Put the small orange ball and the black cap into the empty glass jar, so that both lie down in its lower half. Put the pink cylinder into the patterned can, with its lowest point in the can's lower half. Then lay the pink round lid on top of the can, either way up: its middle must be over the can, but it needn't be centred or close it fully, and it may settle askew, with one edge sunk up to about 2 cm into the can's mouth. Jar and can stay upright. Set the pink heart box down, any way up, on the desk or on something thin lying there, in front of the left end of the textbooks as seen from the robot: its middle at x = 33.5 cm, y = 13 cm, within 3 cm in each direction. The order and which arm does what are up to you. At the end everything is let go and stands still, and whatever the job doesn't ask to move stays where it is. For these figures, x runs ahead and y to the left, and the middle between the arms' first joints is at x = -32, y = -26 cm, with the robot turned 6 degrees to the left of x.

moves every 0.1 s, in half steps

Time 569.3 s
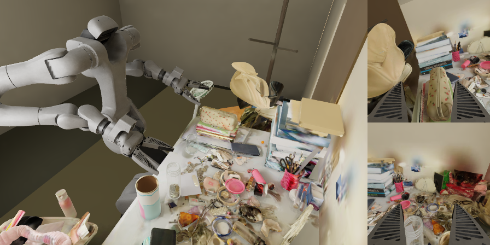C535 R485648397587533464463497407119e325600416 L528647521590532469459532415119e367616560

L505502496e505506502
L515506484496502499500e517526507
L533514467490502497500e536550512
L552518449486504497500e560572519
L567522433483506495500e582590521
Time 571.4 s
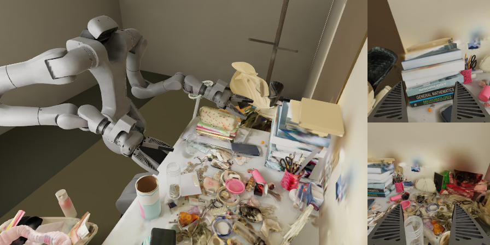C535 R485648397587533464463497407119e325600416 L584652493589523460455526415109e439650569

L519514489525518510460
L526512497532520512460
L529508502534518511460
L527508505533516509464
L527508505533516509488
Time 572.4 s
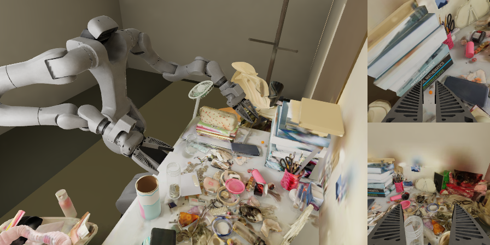C535 R485648397587533464463497407119e325600416 L591666489565564459424549458029e484623582

L534506511534514505500
L533502514536516504500
L535498515535516502500
L536494512532516499500e553434475
L534494507530518500500e545444471
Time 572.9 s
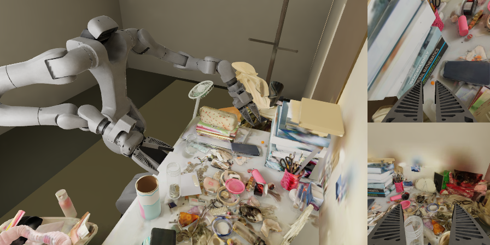C535 R485648397587533464463497407119e325600416 L595672491556578470417553483029e499606579

L528504501529522502500
L527502499529524502500
L525502499529526502500
L525504497529526502500
L522506496526528501500
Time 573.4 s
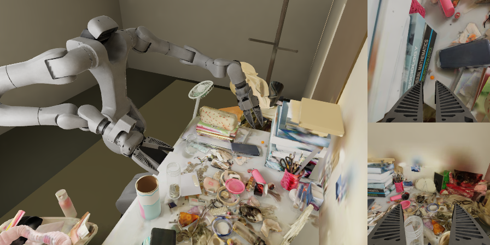C535 R485648397587533464463497407119e325600416 L598679492545587483414548518029e509594569

L519508495526528501500
L516512498526530501500e524452466
L516512496525530504500e523450464
L525500497522530501500
L520506497522532503500
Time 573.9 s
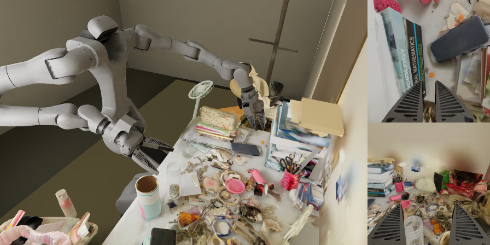C535 R485648397587533464463497407119e325600416 L601684493539592491421538549029e513586561

L515518501524532502500
L516516498523532500500
L512520498525532499500e511472454
L513520500525532499500e511470449
L519508493523532498500
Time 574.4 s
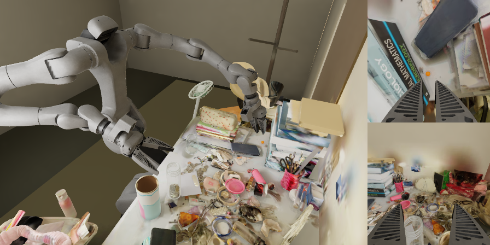C535 R485648397587533464463497407119e325600416 L604691496537593502438524575029e516581551

L516508492523530498500
L508508493515520499500
L506508494512518498500
L508510499514520497500
L505510496515518499500e500488466
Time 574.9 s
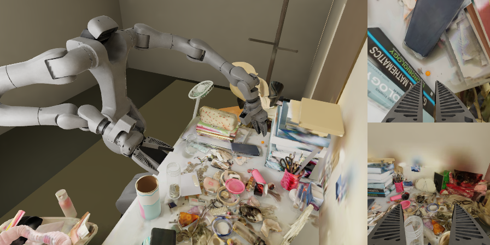C535 R485648397587533464463497407119e325600416 L606694497539592508452513587029e516580543

L505506496512514498500e499486468
L509498490510514498500
L509500495512516498500
L508504497515518499500
L504504499513516500500
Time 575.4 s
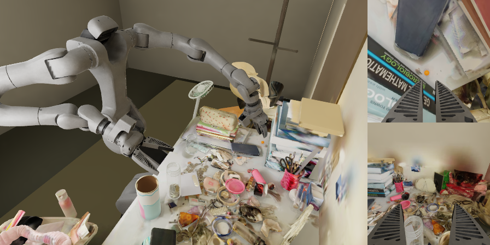C535 R485648397587533464463497407119e325600416 L608695497541590513463504593029e516578536

L502500495506508500500
hold
hold
hold
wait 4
L506518498501500497500
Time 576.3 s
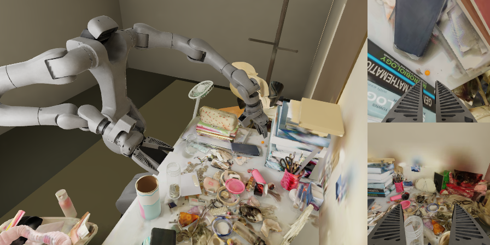C535 R485648397587533464463497407119e325600416 L608695496542590513465502594029e516579534

L509532497
L503538497
L499532498
L497528499
L498526501
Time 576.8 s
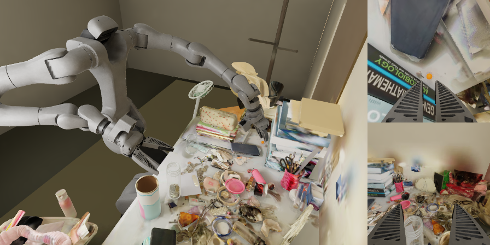C535 R485648397587533464463497407119e325600416 L610701496543589513465503594029e514583528

L498522501
L497518499
L496514499
L496514499
L498516501
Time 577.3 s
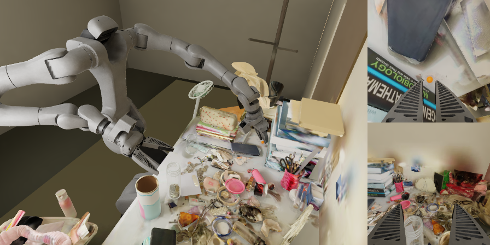C535 R485648397587533464463497407119e325600416 L611704495543589513465503594029e513584525

L498514501
L496512501
L496510501
L496510501
L496508501
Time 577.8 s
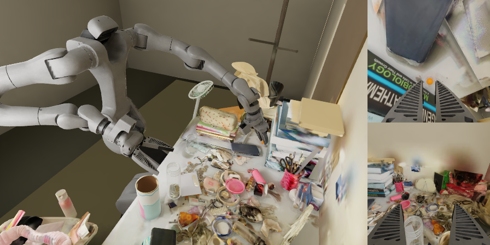C535 R485648397587533464463497407119e325600416 L611705495543589513465502594029e513585524

L496506501
L496506501
L496506501
L496504501
hold
hold
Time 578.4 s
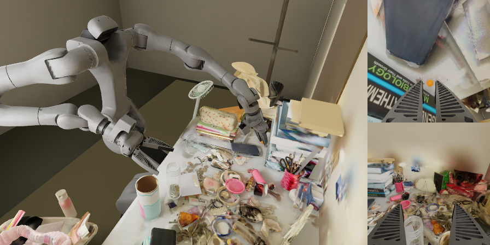C535 R485648397587533464463497407119e325600416 L610706495542590513466502594029e513586524

L501500504
L501500504
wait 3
L501502502500500500488
L500504500500500500488
L499504498500502500485
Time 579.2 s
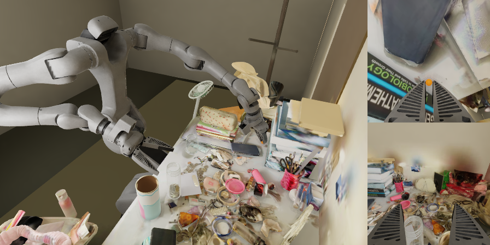C535 R485648397587533464463497407119e325600416 L610706496543589514465502594015e513586524

L499502496500502500493
L499502498500500500495
L497500499
L495484498
L494466500498500501504
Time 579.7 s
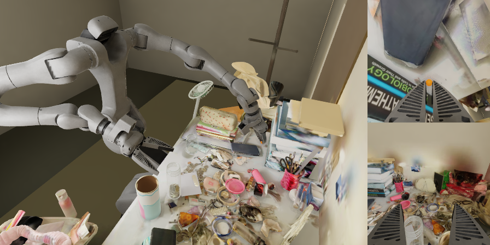C535 R485648397587533464463497407119e325600416 L609705496543589514466501594013e513584526

L491438505494500506500
L486418507490498512500
L483408511484498521500
L479408512481500524500
L491440510488500515500
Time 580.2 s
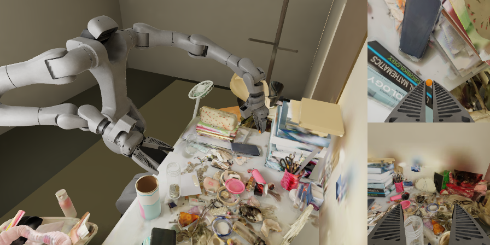C535 R485648397587533464463497407119e325600416 L604689497530595505465505594013e516574538

L501474504
L498494494
L497496492
L497496492
L500494494
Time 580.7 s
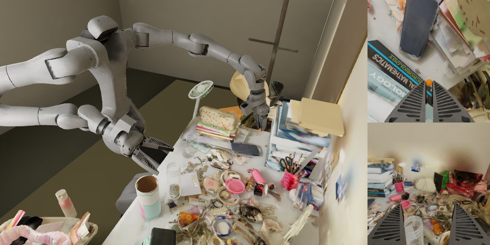C535 R485648397587533464463497407119e325600416 L604686499528596505465506593013e516572539

L500494494
L500494494
L500496494
L500496494
L497496492
L497496491
L499494492
L501494496
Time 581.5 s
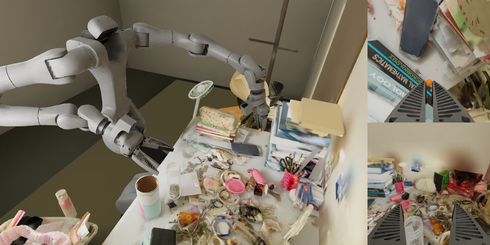C535 R485648397587533464463497407119e325600416 L604686499528596505465506594013e516572539

L500494494
L500494494
L500494494
L500494494
L500496494
L500496494
L500496494
L498496494
L498496494
L499496496
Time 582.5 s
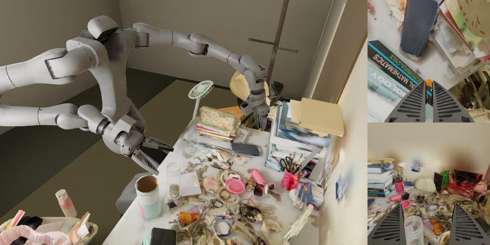C535 R485648397587533464463497407119e325600416 L604686498528596504465506594013e516572539

L501496496
L501496496
L501496496
L500496494
L500496494
L495494485e499496504
L486486462494504500500e500488506
L470480430486508503500e500476506
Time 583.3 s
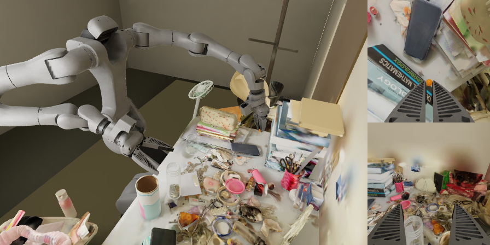C535 R485648397587533464463497407119e325600416 L601685493527596501467508594013e516571539

L456468407482510504500e499464504
L434460394479510507500e497454503
L410462392479508514500e496446506
L389464404481506518500e494442506
L365474421483504523500e491438510
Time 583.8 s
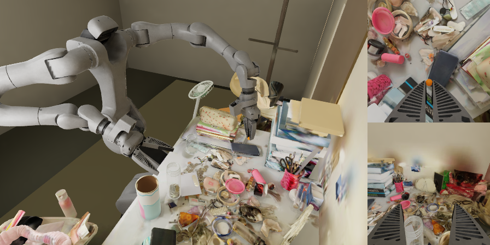C535 R485648397587533464463497407119e325600416 L577680469513598484471519594013e515560540

L348480449486500526500e488434515
L341486477491494529500e485432518
L340490505496486531500e483436519
L341492525501482533500e482440519
L349494542503480533500e480444520
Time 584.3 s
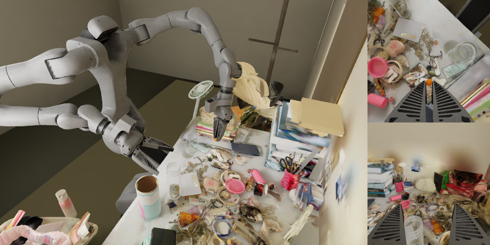C535 R485648397587533464463497407119e325600416 L534680469485597480456512589013e512546544

L363494550506478530500e480448520
L382492551507478525500e480454520
L402492546507480521500e483464519
L428492537507484514500e486472516
L459494521505490507500e491482510
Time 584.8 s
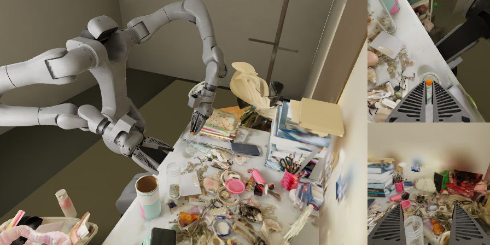C535 R485648397587533464463497407119e325600416 L508679480470594482442497581013e508537548

L486496507e495492504
hold
hold
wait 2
L502512499
L506524498
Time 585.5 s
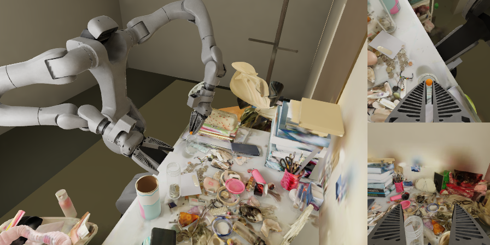C535 R485648397587533464463497407119e325600416 L507680480470594482440496580013e508537548

L502532499
L498534501
L498526501
L498518501
L498510501500502500514
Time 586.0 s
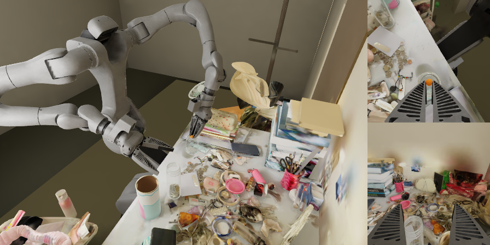C535 R485648397587533464463497407119e325600416 L508685480470594482440496580015e510540547

L498504501500502500507
hold
hold
L498486501
L500472500
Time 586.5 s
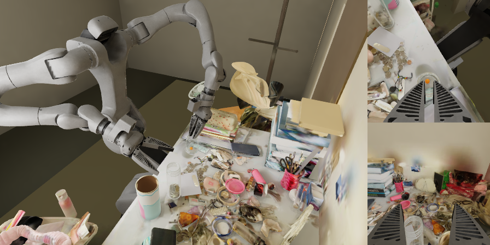C535 R485648397587533464463497407119e325600416 L507684480470594482440496580020e509540546

L514452497504500501505
L526440490507500502505
L526460489
L511486494
L499496496
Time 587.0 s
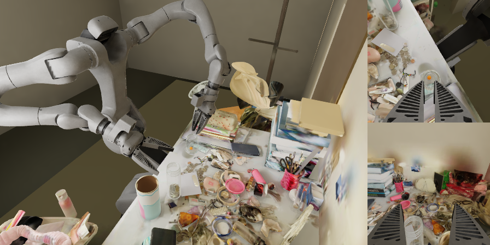C535 R485648397587533464463497407119e325600416 L511676480469594485440493580023e508536545

L497496497
L497496497
L497496497
L497498497
L497498497
L497498497
L497498497
L497498497
L499498498
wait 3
L507504495501496497500e499498492
L524516485507488495500e500500466
L548534474514476491500e499506432
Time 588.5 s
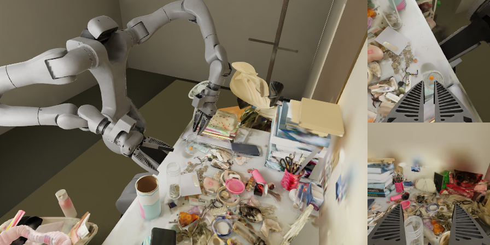C535 R485648397587533464463497407119e325600416 L514678477471595486435492576023e507536540

L566550465518466485500e495512404
L574560463522462479500e487520381
L573566465527462475500e476530368
L560564466528464473500e464538364
L540556469527466473500e453544370
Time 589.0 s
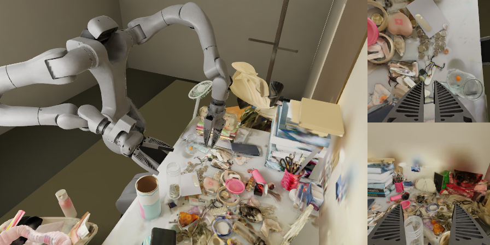C535 R485648397587533464463497407119e325600416 L530691465492600497412495548023e502541513

L520546474525472476500e446544386
L505536479522480479500e446542405
L495528485517486483500e453534430
L494516494510492488500e468522458
L499508503504498494500e486508484
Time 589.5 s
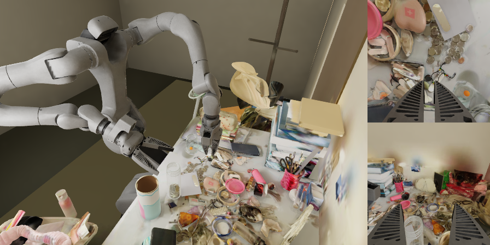C535 R485648397587533464463497407119e325600416 L530697459505599510406501534023e492549494

L503504508
L506502506
L505500502
L506500504
L506500504
L506500504
L506500504
L506500504
L505500502
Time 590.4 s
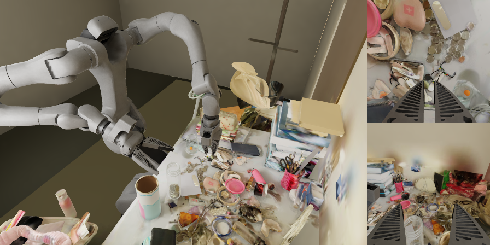C535 R485648397587533464463497407119e325600416 L530698460506599510406502534023e491549494

hold
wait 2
L504512499
L506524498
L502526499
L500524500
